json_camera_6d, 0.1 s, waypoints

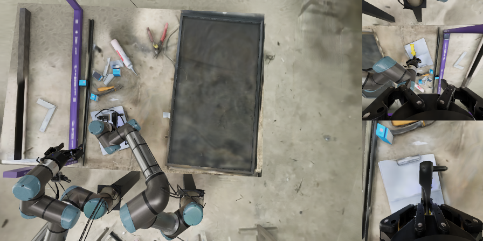R -438 62 1321, 0 9 100, 100 -7 1, 19. L -527 120 964, 2 -39 92, -100 -6 0, 88. Camera 1393, 0 -9 -100
{"right": {"position": [-0.438, 0.062, 1.321], "rotation": [-0.075, -0.993, 0.092, 0.997, -0.075, 0.007], "gripper": 0.019}, "left": {"position": [-0.527, 0.120, 0.964], "rotation": [-0.060, 0.919, 0.389, -0.998, -0.065, -0.001], "gripper": 0.088}}

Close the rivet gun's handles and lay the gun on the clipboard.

{"right": {"position": [-0.459, 0.064, 1.322], "rotation": [-0.073, -0.993, 0.091, 0.997, -0.072, 0.008], "gripper": 0.000}, "left": {"position": [-0.527, 0.120, 0.964], "rotation": [-0.060, 0.919, 0.389, -0.998, -0.065, -0.001], "gripper": 0.088}}
